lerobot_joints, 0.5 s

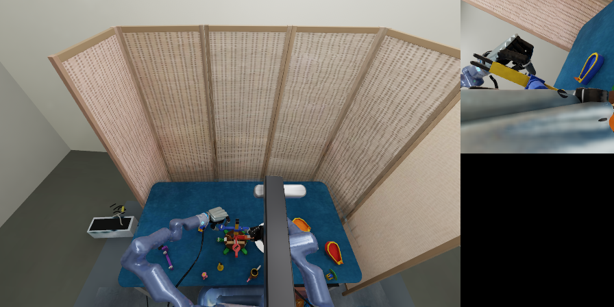R joints 113 -76 -42 -81 55 -33 37, 423 9 196, 21 98 5, 42 -4 -91, 36, tips -35 82 131, -33 139 133, -28 83 92, -42 84 79, -72 97 93. L joints -57 -60 -23 -86 -38 -20 -245, 421 150 219, -40 -21 -89, 65 -75 -12, 37, tips 18 79 125, 15 137 127, 15 85 84, 29 85 71, 58 99 87. Camera -56 73 1302, 70 4 -72, 5 -100 0
{"right_j1.pos": 112.9, "right_j2.pos": -75.7, "right_j3.pos": -42.4, "right_j4.pos": -81.0, "right_j5.pos": 55.2, "right_j6.pos": -32.7, "right_j7.pos": 36.6, "right_grip.pos": 40, "right_thumb_x.pos": -34.8, "right_thumb_y.pos": 81.7, "right_thumb_z.pos": 130.6, "right_index_x.pos": -32.5, "right_index_y.pos": 138.6, "right_index_z.pos": 132.6, "right_middle_x.pos": -27.8, "right_middle_y.pos": 83.4, "right_middle_z.pos": 92.0, "right_ring_x.pos": -41.9, "right_ring_y.pos": 84.1, "right_ring_z.pos": 78.6, "right_little_x.pos": -71.6, "right_little_y.pos": 97.5, "right_little_z.pos": 92.6, "left_j1.pos": -57.4, "left_j2.pos": -59.6, "left_j3.pos": -23.3, "left_j4.pos": -86.5, "left_j5.pos": -37.9, "left_j6.pos": -20.2, "left_j7.pos": -244.7, "left_grip.pos": 40, "left_thumb_x.pos": 17.7, "left_thumb_y.pos": 78.7, "left_thumb_z.pos": 124.8, "left_index_x.pos": 15.1, "left_index_y.pos": 137.1, "left_index_z.pos": 127.5, "left_middle_x.pos": 14.9, "left_middle_y.pos": 84.8, "left_middle_z.pos": 84.3, "left_ring_x.pos": 29.2, "left_ring_y.pos": 85.0, "left_ring_z.pos": 71.1, "left_little_x.pos": 57.8, "left_little_y.pos": 98.8, "left_little_z.pos": 87.3}

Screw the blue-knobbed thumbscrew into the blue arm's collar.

{"right_j1.pos": 112.9, "right_j2.pos": -75.6, "right_j3.pos": -42.4, "right_j4.pos": -81.4, "right_j5.pos": 55.1, "right_j6.pos": -32.8, "right_j7.pos": 36.6, "right_grip.pos": 50, "right_thumb_x.pos": -35.2, "right_thumb_y.pos": 80.7, "right_thumb_z.pos": 131.1, "right_index_x.pos": -32.8, "right_index_y.pos": 140.2, "right_index_z.pos": 132.9, "right_middle_x.pos": -27.8, "right_middle_y.pos": 83.4, "right_middle_z.pos": 92.0, "right_ring_x.pos": -41.9, "right_ring_y.pos": 84.1, "right_ring_z.pos": 78.6, "right_little_x.pos": -71.6, "right_little_y.pos": 97.5, "right_little_z.pos": 92.6, "left_j1.pos": -57.4, "left_j2.pos": -59.6, "left_j3.pos": -23.3, "left_j4.pos": -86.5, "left_j5.pos": -37.9, "left_j6.pos": -20.3, "left_j7.pos": -244.7, "left_grip.pos": 0, "left_thumb_x.pos": 17.9, "left_thumb_y.pos": 78.3, "left_thumb_z.pos": 124.9, "left_index_x.pos": 15.1, "left_index_y.pos": 136.5, "left_index_z.pos": 127.3, "left_middle_x.pos": 14.9, "left_middle_y.pos": 84.8, "left_middle_z.pos": 84.3, "left_ring_x.pos": 29.2, "left_ring_y.pos": 85.0, "left_ring_z.pos": 71.0, "left_little_x.pos": 57.8, "left_little_y.pos": 98.7, "left_little_z.pos": 87.2}
